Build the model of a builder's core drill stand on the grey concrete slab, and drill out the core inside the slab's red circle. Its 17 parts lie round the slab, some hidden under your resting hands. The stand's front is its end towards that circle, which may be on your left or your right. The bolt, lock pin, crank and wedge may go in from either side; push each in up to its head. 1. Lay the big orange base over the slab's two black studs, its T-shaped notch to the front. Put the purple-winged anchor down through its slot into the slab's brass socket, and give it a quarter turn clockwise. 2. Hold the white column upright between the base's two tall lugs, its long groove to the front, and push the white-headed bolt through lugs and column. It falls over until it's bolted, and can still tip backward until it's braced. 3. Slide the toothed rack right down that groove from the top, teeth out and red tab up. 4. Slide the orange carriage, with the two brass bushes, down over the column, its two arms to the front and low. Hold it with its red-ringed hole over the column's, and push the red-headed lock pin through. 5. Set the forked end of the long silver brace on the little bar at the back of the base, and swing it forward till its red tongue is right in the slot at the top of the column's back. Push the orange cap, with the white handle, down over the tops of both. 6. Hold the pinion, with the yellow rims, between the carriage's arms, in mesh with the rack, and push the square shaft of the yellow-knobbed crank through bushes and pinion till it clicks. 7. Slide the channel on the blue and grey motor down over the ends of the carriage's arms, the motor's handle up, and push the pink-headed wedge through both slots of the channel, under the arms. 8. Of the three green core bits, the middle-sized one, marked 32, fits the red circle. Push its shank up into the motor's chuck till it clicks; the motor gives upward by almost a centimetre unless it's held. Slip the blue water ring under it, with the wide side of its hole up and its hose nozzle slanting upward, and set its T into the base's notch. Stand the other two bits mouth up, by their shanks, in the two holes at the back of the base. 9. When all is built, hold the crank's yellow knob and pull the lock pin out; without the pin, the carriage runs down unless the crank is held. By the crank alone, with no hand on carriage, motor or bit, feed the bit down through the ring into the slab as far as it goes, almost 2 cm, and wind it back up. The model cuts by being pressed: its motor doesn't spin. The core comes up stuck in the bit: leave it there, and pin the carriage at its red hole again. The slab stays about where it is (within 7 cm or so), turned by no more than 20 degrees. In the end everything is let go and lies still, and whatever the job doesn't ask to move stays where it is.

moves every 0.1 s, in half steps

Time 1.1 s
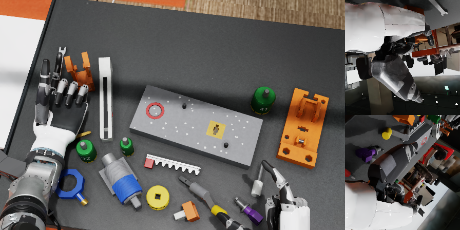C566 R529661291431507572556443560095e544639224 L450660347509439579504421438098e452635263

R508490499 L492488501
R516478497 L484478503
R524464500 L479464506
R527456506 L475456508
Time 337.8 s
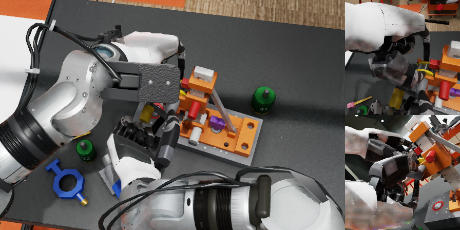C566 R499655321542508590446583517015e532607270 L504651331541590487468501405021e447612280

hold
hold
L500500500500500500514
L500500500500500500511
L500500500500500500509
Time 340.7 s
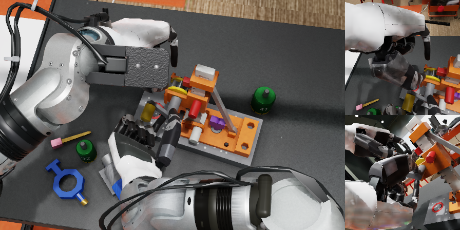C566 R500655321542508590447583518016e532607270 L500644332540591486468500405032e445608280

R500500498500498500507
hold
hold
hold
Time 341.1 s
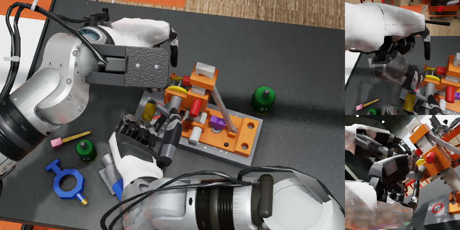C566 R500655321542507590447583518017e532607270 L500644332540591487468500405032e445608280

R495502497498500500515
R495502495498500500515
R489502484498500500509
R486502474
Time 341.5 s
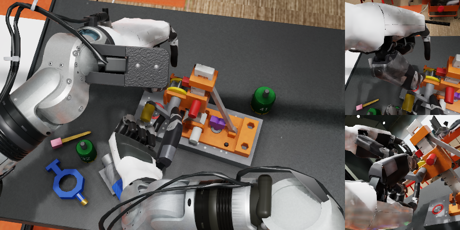C566 R500654320543505590448583520025e532607270 L500644332540591487468500405032e445608280

R483502470
R488506478
R489508480
R489508480
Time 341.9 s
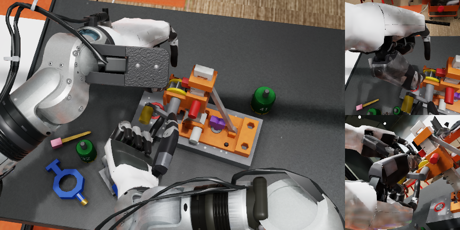C566 R499653318543505590448583520025e531608270 L500644332540591487468500405032e445608280

R486508476
R486508476
R486508476494498503500
R489508482494498503500
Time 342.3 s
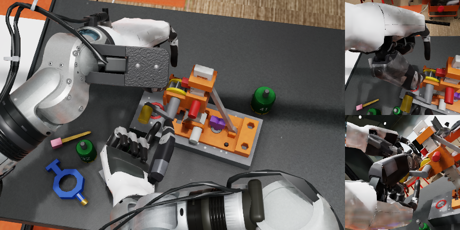C566 R497653315542505590448583520026e531608270 L500644332540591487468500405032e445608280

R492508487
R494508491
R494510491
R495510493
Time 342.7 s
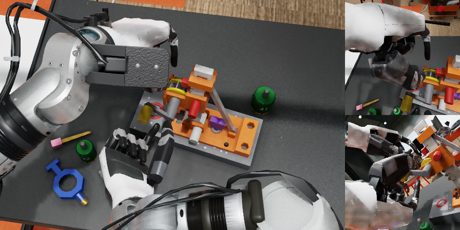C566 R497653314542505591447583520026e531608270 L500644332540591487468500405032e445608280

R495508493
R495506495
R497506494
R497504496
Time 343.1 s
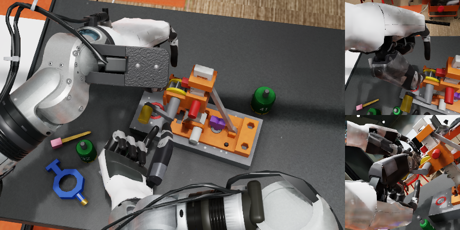C566 R497654314542507590447583518026e531609270 L500644332540591487468500405032e445608280

hold
hold
hold
R516498497489496496500 L473498496511510494500
R532494497477492494500 L446494493522518488500
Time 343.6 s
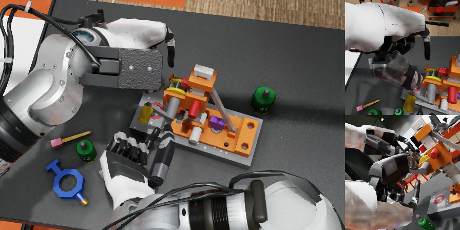C566 R498654313541510591448584514026e532607270 L497644332541590488466503406032e442609279

R545500491466490489500 L434498481532524485529
R546506484460488490500 L448502466533526480529
R528510485470492493500 L477498471524520484517
R530510485470492493500 L484502466524518484505
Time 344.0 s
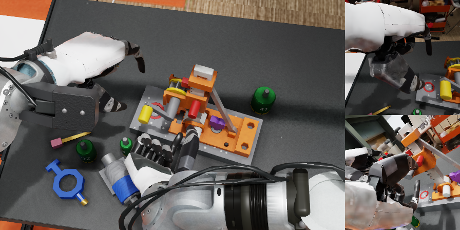C566 R506655311537526589452587494026e540599270 L486647328547588497457520412057e427613269

R536508486468492491500 L483516456526516484500
R537504490474494492500 L477520459520512489500
R538506488472494492500 L487516456524512488500
R544510483466492491500 L484522452528510487500
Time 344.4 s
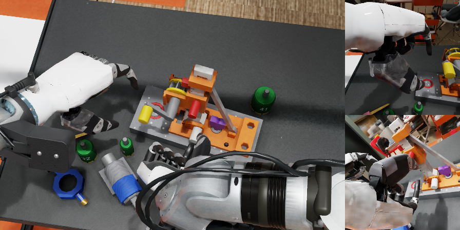C566 R511657308534541585456586476026e543594269 L481652321553585505454534418057e421615261

R538504488472494492500 L483524456521508490500
R543502489472494490500 L488518453523508490500
R550506484467494487500 L487522447524508488500
R547502490478498487500 L486524454517506493500
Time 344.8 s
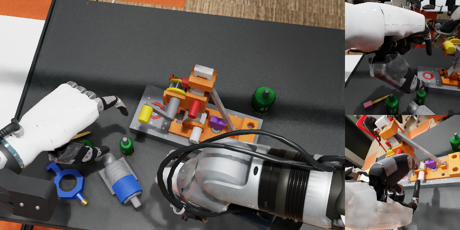C566 R518658305532555577461582458026e545589267 L478657312558581513453546425057e416616252

R549504488476498488500 L493522448519506493500
R552504483472498488500 L490528441521504492500
R551500488476498488500 L490532441517506493500
R534500496488500490500 L496532440517506493500
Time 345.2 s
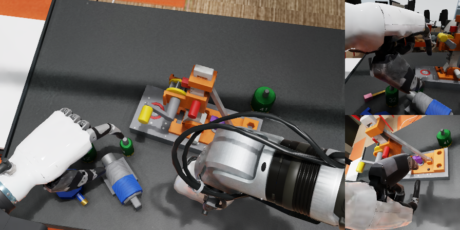C566 R524658302533564569467577445026e546587267 L477660305562575522454558433057e415617246

R518500501497502494500 L497538436515506495500
R513496506 L495546432513504496500
R511496506 L496534450510504498500
R511496506 L499536460506502499500
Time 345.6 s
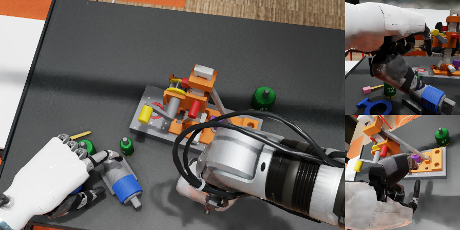C566 R524659301534565568468576444026e546587267 L476664298564571529454566440057e415620242

R509496507 L504538463502502500500
R507496507 L504542465
R505498505e496488499 L503540467498502500500
Re496488501 L501532471
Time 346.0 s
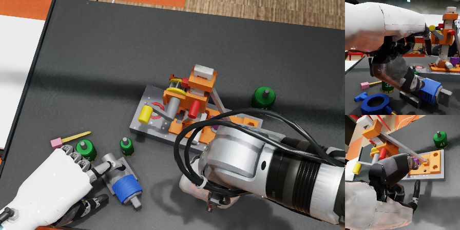C566 R526658303535563569468577445026e546586267 L477668295565570531454568443057e416623241

L502530475
R497504494 L505528479494502499500
R497502496 L509530480494502499500
L509530480492500499500
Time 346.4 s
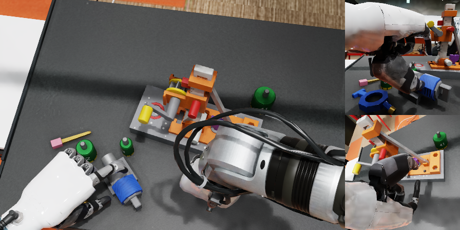C566 R526658302535564569468577445026e545585267 L478670295565569531454569444057e418625241

L507528481492500501500
L503522479492500501500
L501518480494502501500
L501516480494502501500
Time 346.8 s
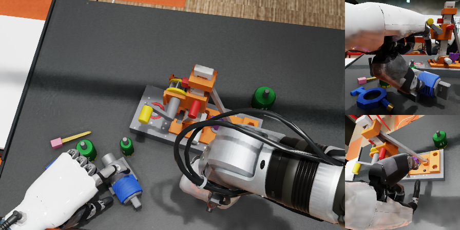C566 R526658302535564568468577445026e545585267 L478672295565569531454569444057e418626241

L501516480494502499500
L503514479494500499500
L501512484
L500506490
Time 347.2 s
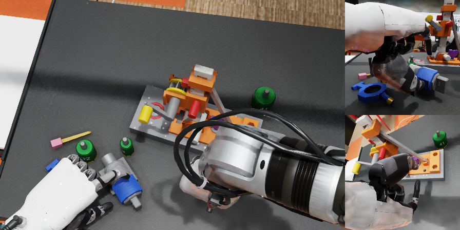C566 R526658302535564568468577445026e545585267 L478673293565570530454567442057e418626241

L501502494
L501502496
hold
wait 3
L507512503498502500500
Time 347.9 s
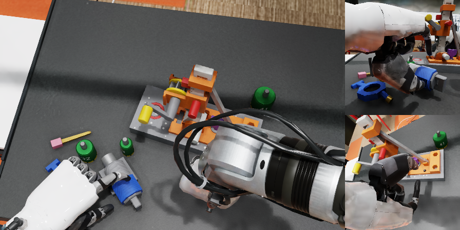C566 R526658302535564569468577445026e545585267 L479674293565570529454567442057e419626241

L511526504
L513532506
L511532504
L509528505
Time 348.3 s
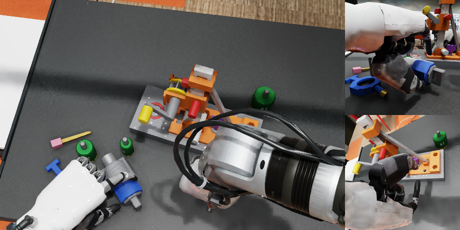C566 R526658302535564569468577445026e545585267 L481678294566570529454567442057e422630243

L511528504
L507522503
L504516501
L500508500
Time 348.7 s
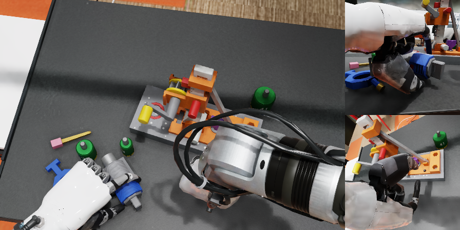C566 R526658302535564569468577445026e545585267 L482682294565570528453567442057e424632244

hold
L502500500500500502486
L502498502500500500486
L502498502500500500494
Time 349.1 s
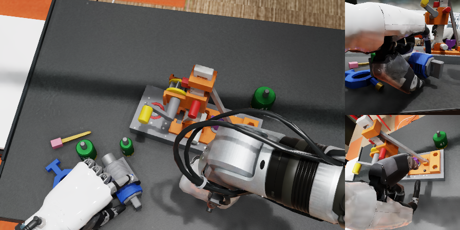C566 R526658302535564569468577445026e545585267 L482682294565570528453567442050e424632244

hold
hold
hold
L500500500500500500460
L500500500500500500460
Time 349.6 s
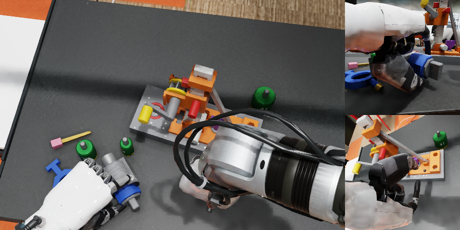C566 R526658302535564569468577445026e545585267 L483681294565570528453567442043e424632244

L498502500498500502464
L498502500498500502464
L500502500500500502464
L498486500
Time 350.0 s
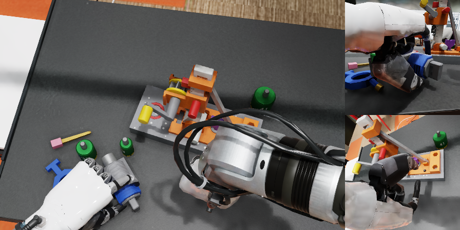C566 R526658302535564569468577445026e545585267 L483681294565571528452566442043e424631244

L500468500
L500452500
L505440507501498494490
L508436509503498493490
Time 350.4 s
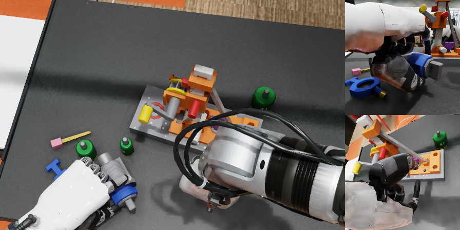C566 R526658302535564569468577445026e545585267 L482676293563573526450564441043e420628242

L508438509503498493490
L507438507503498493490
L508436509503498493490
L506452509503498493490
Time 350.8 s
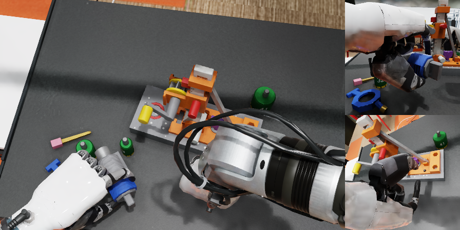C566 R526658302535564569468577445026e545585267 L482669293563573527451564441043e417624241

L506468509503498493490
L505482507503500495490
L503486506
L503486506
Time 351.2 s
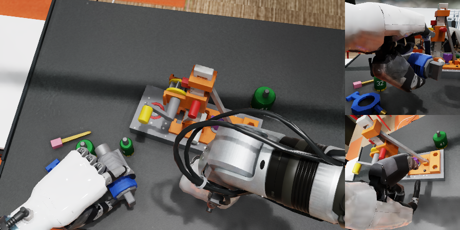C566 R526658302535564569468577445026e545585267 L482667294563573527451564441043e416623240

L503486506
L503488504
L503492504
L502494502
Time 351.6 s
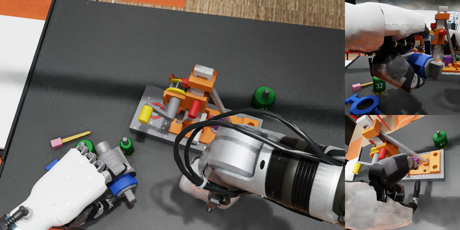C566 R526658302535564569468577445026e545585267 L482666294564571528452566442043e416623241

hold
hold
hold
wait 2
L496482515494494489490
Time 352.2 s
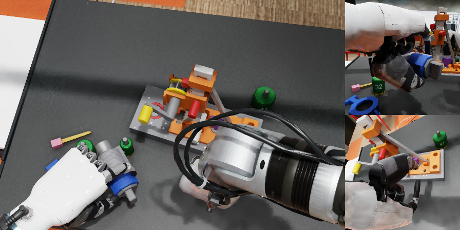C566 R526658302535564569468577445026e545585267 L483665294565571528453566442043e416623241

L493464532490488477490
L491452542483484468490
L489452546480482467490
L489452544478482465490
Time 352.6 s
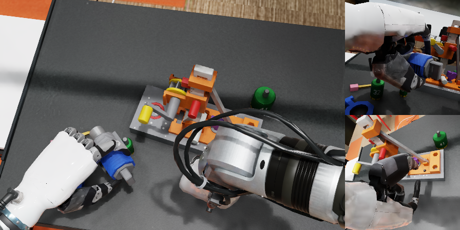C566 R526658302535564569468577445026e545585267 L481658301574562528470567432043e416622242

L489452544478484465490
L489450544480484463490
L491450544480484463490
L491450544479486461490
